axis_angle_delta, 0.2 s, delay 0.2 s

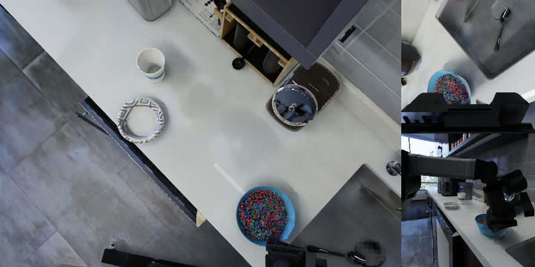R 282 -361 233, 48 -21 -85, -87 -23 -43, 38. Camera 386 -134 1178, 19 4 -98, 19 -98 0

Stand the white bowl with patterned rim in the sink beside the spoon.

position: -2.2 2.7 7.5; rotation: -0.91 -0.40 -0.12 7.3; gripper: 3.8
